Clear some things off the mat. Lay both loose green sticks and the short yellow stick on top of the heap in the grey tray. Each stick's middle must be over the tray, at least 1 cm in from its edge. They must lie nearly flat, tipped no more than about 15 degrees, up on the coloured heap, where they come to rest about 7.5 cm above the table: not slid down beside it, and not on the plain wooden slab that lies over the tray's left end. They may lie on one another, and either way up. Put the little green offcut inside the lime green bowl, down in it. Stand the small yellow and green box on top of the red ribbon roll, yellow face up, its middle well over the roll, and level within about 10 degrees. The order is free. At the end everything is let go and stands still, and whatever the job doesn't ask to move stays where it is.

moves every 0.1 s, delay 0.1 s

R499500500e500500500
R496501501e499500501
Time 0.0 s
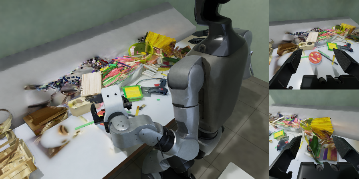C542 R568609465412529538541505591083e611617409 L480611360466527590593499536082e536618322

R492503502498501501500e499500502
R488504503497502501500e498500503
R483505503496502502500e497501504
R479507503496502501500e497500505
R476509503495502501500e497500506
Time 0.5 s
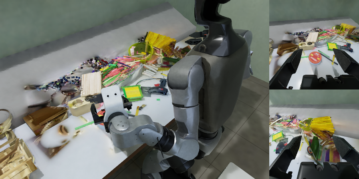C542 R563612466414530540545509589083e610617410 L480611360466527590593499536082e536618322

R474512501493502499500e496500507
R472515498492502498500e495501507
R472519495492502496500e495501506
R472522492492502495500e495501506
R472524489492502493500e495501506
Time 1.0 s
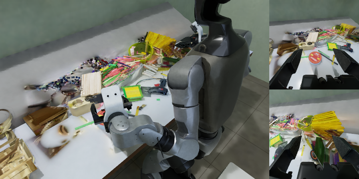C542 R553620467417538541550516585083e609617412 L480611360466527590593499536082e536618322

R473525485492501491500e494501507
R475526481492500490500e494501507
R479527479493499488500e494500506
R483527477495498487500e494500506
R486526476496497486500e495500506
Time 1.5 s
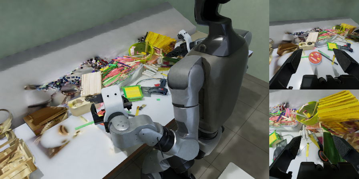C542 R544630461425554538554517582083e607617414 L480611360466527590593499536082e536618322

R489524476498497486500e495500505
R491521477499497486500e494500505
R494519478500496487500e495501504
R496515481500496488500e495500504
R498513483501496490500e496500503
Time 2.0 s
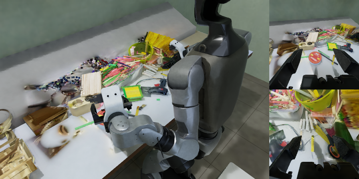C542 R541641452437570534554507584083e605617416 L480611360466527590593499536082e536618322

R498509486501496492500e497500503
R499506489502497494500e498500502
R499503493501498496500e498500502
R498500496e499500501
R497499499
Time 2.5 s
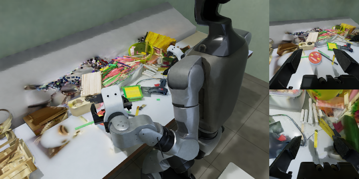C542 R541645447444576533552501586083e604617417 L480611360466527590593499536082e536618322

R497498500
R497498500
R498497500
R498498500
R498498500
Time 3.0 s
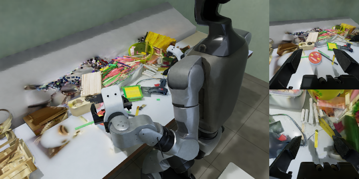C542 R541645447444576533551500586083e604617418 L480611360466527590593499536082e536618323

hold
hold
hold
hold
R501502499500501501483
R502503499500502501483
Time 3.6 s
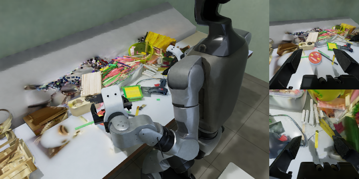C542 R540645446444576533551501586076e604618417 L480611360466527590593499536082e536618323

R503505499501502500474
R503505498501502500482
R503506498501503500469
R503505499500503500478
R502506499500502500488e506497499
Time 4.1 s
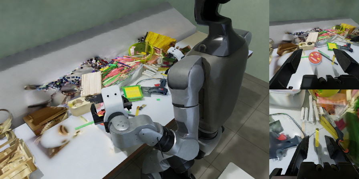C542 R541646446444576535554501584036e605618415 L480611360466527590593499536082e536618323

R503508499e507496500
R502508499
R500508499
R501509501
R502509500
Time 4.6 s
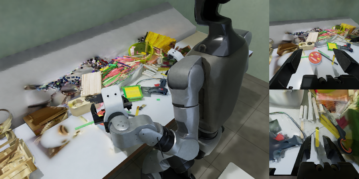C542 R541649446444575535555501584029e607617415 L480611360466527590593499536082e536618323

R502510500
R502510500
R502508500
R502508500
R502508500
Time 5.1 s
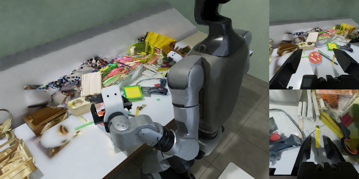C542 R541652445445575536555501583029e607617414 L480611360466527590593499536082e536618323

R502509500
R502509500
R503512499
R500500500500500500500
R500500500500500500500
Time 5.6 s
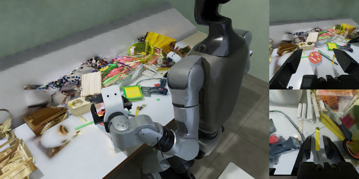C542 R540652447442573537555501583029e608617414 L480611360466527590593499536082e536618323

hold
hold
hold
R501502500
R501502500500500500471
R501502500500500500471
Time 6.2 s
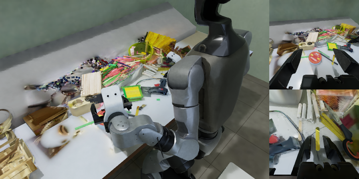C542 R540652447442573537555502583016e607617414 L480611360466527590593499536082e536618323

R501502499500500499485
R502502500500500499491
R501502499500500499491
R501502499500500499491
R502496499
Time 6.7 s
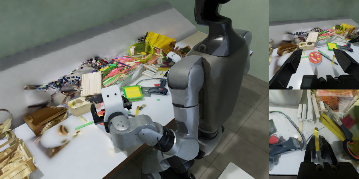C542 R540652446442572537555502583010e607617414 L480611360466527590593499536082e536618323

R501490499
R501484500
R498480501
R496484501
R496490501
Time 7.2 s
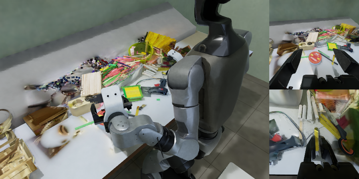C542 R541649446444574537555500583010e607617415 L480611360466527590593499536082e536618323

R496494501
R496494501
R496495501
R496495502
R497496502
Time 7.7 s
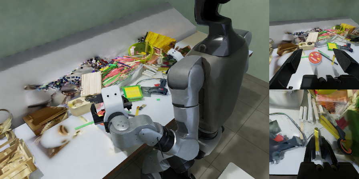C542 R541648446444574537555500583010e607617415 L480611360466527590593499536082e536618323

R498497501
R499498500
hold
hold
hold
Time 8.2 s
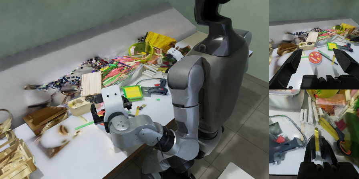C542 R540647446443573537555501583010e606617416 L480611360466527590593499536082e536618323

hold
R495490499500494500491
R489479497501488501491
R480472495502482501491
R475473491502479501491
R470479490502478500491
R468485489501479499491
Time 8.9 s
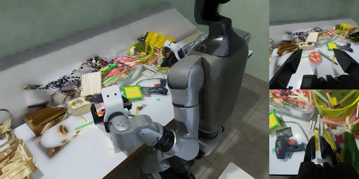C542 R530635445432569525533498594010e601614425 L480611360466527590593499536082e536618323

R476494491500485498491
R475499492500487498491e483486520
R470500492501486499491e479485519
R468499493501487500491
R466501492501486500491
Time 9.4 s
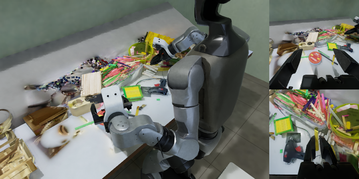C542 R517631440428568508508497600010e591608435 L480611360466527590593499536082e536618323

R464501494502485500491
R468500497502487500491
R467501496502486500491
R465500496503485500491
R467499497503487501491
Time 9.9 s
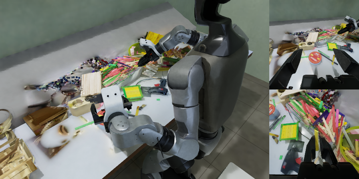C542 R502631435427568492484495599010e579603439 L480611360466527590593499536082e536618323

R472500499503489501491
R475499500503490501491
R476496501503491501491
R480497502503493501491
R484497503502494501491
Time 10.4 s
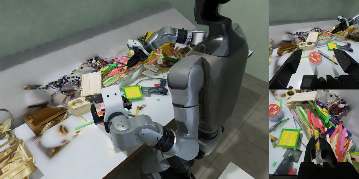C542 R492631433429568481469493595010e569598439 L480611360466527590593499536082e536618323

R488496504502496501491
R490497504502498501491
R490498503502498501491
R490499503502498502491
R489499504503497502491
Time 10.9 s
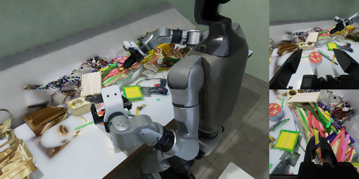C542 R488632432430568478464493593010e565597438 L480611360466527590593499536082e536618323

R490499503502497502491
R492497504502498501491
R495497504
R497497504
R497497504502501501514
